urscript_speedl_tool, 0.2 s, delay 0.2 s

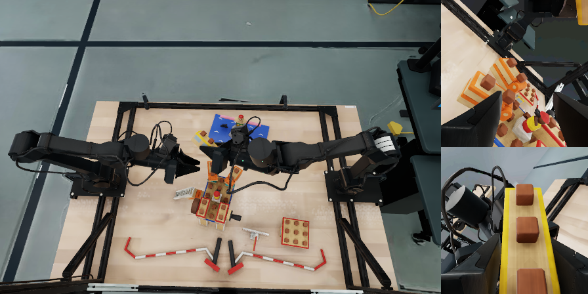R -39 702 326, -90 23 38, 43 67 60, 31. L -82 792 303, 97 21 -9, 9 -69 -72, 42. Camera 1034, 0 91 42, 100 0 0

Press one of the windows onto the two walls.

speedl(in_tool([-0.016, -0.031, -0.012, -0.02, -0.10, -0.23]), a=5) # right
rq_move(255) # right
speedl(in_tool([-0.020, 0.027, -0.016, -0.04, -0.09, 0.24]), a=5) # left
rq_move(118) # left
